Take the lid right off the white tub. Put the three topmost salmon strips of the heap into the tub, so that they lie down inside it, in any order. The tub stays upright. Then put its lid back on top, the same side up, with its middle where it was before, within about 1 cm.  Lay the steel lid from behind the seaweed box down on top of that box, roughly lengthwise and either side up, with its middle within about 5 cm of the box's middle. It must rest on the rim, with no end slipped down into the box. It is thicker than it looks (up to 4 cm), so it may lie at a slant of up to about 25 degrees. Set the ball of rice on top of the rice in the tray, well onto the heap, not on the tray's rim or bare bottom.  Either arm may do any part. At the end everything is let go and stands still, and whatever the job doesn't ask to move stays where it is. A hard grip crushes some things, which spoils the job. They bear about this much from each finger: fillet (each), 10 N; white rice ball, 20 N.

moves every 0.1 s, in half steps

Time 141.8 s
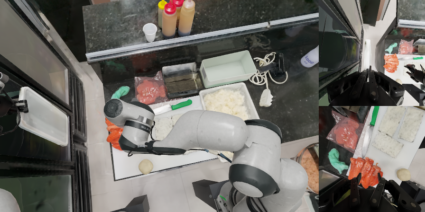C571 R462743305504600506555503417060e564634259 L369676304503598521597492523005e440616194

R321574463492546504500 L455496450488498513495
R319574463492546504500 L475498461489498509495
R332568467493544502500 L483498467490498505495
R347562473495540503500 L486498471492498506495
R381546486496532501500 L486498471492498504495
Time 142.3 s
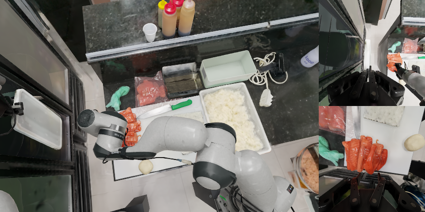C571 R430757295501600501531501405060e542655262 L364676301498598518597497523005e440616194

R411532495497524501500 L486498471492498504495
R444516504498516499500e448564478 L491498474493498502495
R468504509498512499500e468540482 L496498480
R483496507498508499500 L499498489
R489492501 L501498496
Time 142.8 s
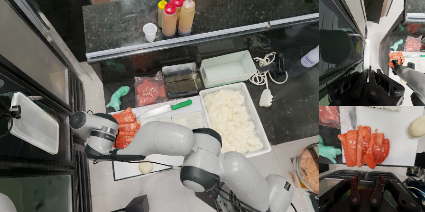C571 R422761295500600501523501403060e534665260 L363676298497599515597500523005e440616194

R494492500
R494494498
R495498496
R495500496
hold
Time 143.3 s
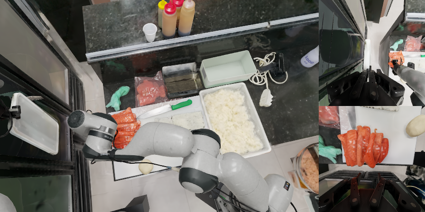C571 R421760294500600500522500402060e533665259 L363676298497599515597500523005e440616194

hold
hold
hold
hold
hold
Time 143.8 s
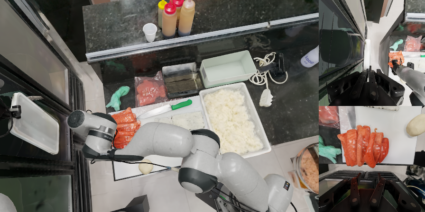C571 R421760295500600500522500402060e533666259 L363676298497599515597499524005e440616194

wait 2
R503512499
R503524499
R504546499
R503566499
R500570500
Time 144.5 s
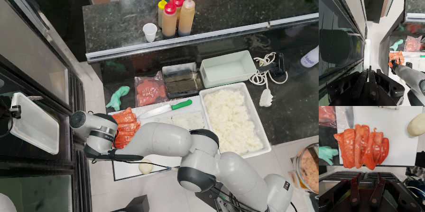C571 R422766294502600498521498402060e532668259 L363676298497599515597499524005e440616194

R497568501e487518490
R496556501e488512486
R494544498503496503500
R494526498503496503500
R496516501
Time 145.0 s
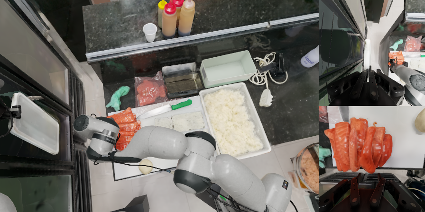C571 R422774294502600499521499402060e530672258 L363676298497599515597499524005e440616194

R497510503
R496506505
R495504503
R495504503
R497506501
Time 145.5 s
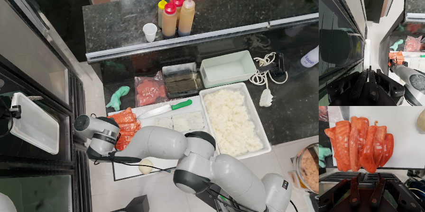C571 R421775294501600499521499402060e530672258 L363676298497599515597499524005e440616194

R500506500
R503504499
hold
hold
R503496499
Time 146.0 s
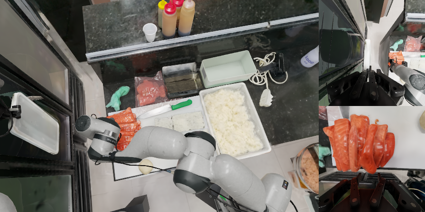C571 R421776294500600500522500402060e530672258 L363676298497599515597499524005e440616194

R503496499
R503496499
R504496495
R505494491
R507494485
R508492480
R509492478
R509492478e500472481
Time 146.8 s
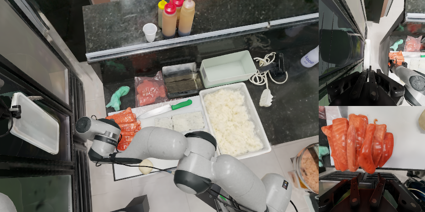C571 R421776292500600499523499403060e530670257 L363676298497599515597499524005e440616194

R508492481e500476481
R508492488
R516494495
R525494499501498498500
R544494507501496498500
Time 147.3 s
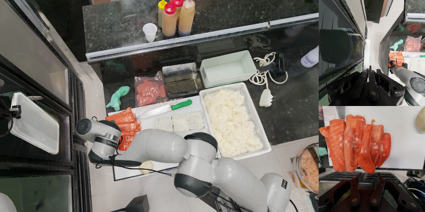C571 R423776291500600500523500403060e531667256 L363676298497599515597499524005e440616194

R560494510501494498500
R572492512500492500500
R580490512500492500500e540426498
R583490509500492500500e542426494
R584488505501492498500
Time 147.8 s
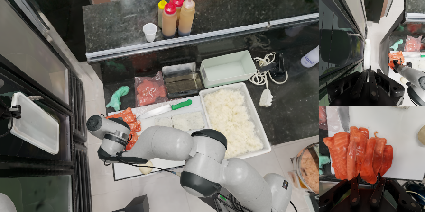C571 R432777295499600500526500403060e535660257 L363676298497599515597499524005e440616194

R573490500501492498500
R560490496499494497500
R540490494
R524492491
R512492489500498500486
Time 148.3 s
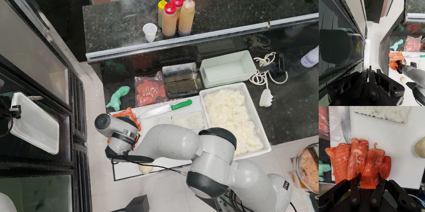C571 R441776296501600500528500404060e540653257 L363676298497599515597499524005e440616194

R505494489500498500486
R505494489500498500490
R505496489
R503496490
R500498492
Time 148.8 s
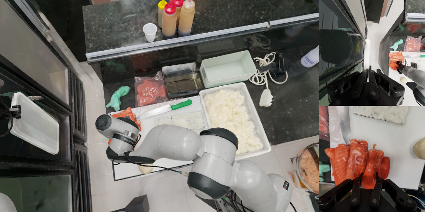C571 R442775296501600500528500404046e540652256 L363676298497599515597499524005e440616194

R497498495
R497498497
R496498501
R497498503
R497484503
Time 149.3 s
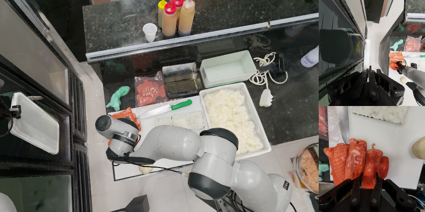C571 R442775294501600500529500404046e541651256 L363676298497599515597499524005e440616194

R499472504
R505444506
R513422506
R551422518
R584430526
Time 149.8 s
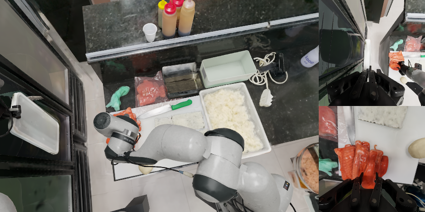C571 R443765297499600502529502404046e544646255 L363676298497599515597499524005e440616194

R628448540
R659460549495500496500
R661470548
R648474542
R610478524
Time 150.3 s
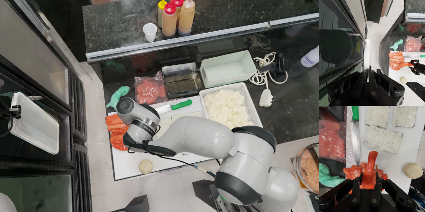C571 R466759308501600500529500404046e557635255 L363676298497599515597499524005e440616194

R575484509
R539488497
R515492492
R500496494
R495498496
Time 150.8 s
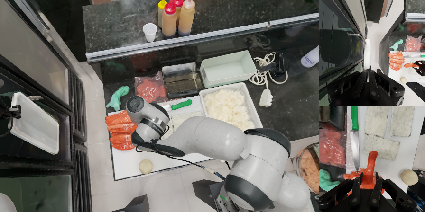C571 R476757309501600500530500405046e563630252 L363676298497599515597499524005e440616194

R494498498
R494498500
R496498501
R497498501
hold
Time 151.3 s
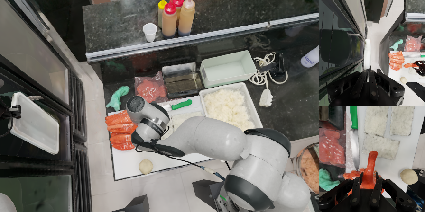C571 R476757308500600500529499404046e563630252 L363676298497599515597499524005e440616194

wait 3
R505494512
R514490523
R535476555500502500500
R552462583
R578448614501504498500
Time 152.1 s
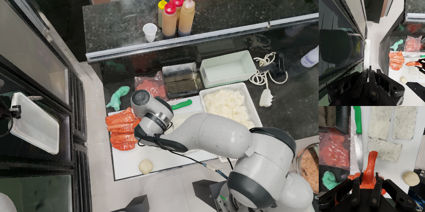C571 R480754317498600500529501404046e566629253 L363676298497599515597499524005e440616194

R594440634499506496500
R607438640497506495500
R614442640497504495500
R620450634497504497500
R623458628497504497500
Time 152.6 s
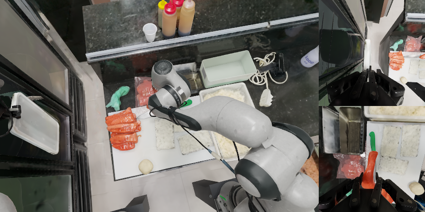C571 R502743344498600501525502403046e573628257 L363676298497599515597499524005e440616194

R632468621497502497500
R638474616495502496500
R644484610495502496500
R647492606495502496500
R651504601495502496500
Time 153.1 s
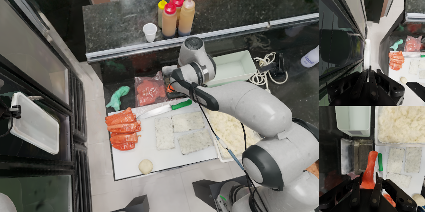C571 R531737365499600502523502403046e581629261 L363676298497599515597499524005e440616194

R651512599495502496500
R654518598495500496500
R656518599495500496500
R655518601495500496500
R655518601494502498500
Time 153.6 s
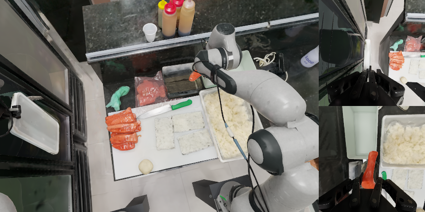C571 R563737382499600502523502403046e588632269 L363676298497599515597499524005e440616194

R653518602494502498500
R651518601494500498500
R623530589495500496500
R598542576495500496500e511578573
R555554553495500496500
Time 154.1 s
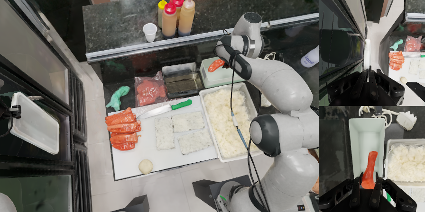C571 R589740396499600502521502402046e595640278 L363676298497599515597499524005e440616194

R524558537495500496500
R504544522495498496500
R499528516495498496500
R500514515
R500508513
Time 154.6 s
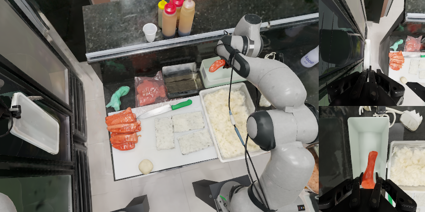C571 R591745399498600501522501402046e595645282 L363676298497599515597499524005e440616194

R499508510
R500510508495500494500
R500512506
R503510505
R503506503
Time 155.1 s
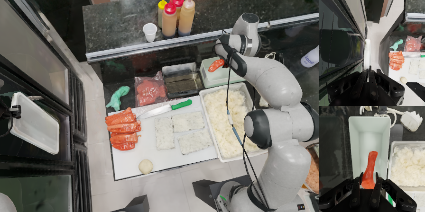C571 R591746400500600499523499403046e594647283 L363676298497599515597499524005e440616194

R504502501
R504498499
R503496499
R501496496
R501498496
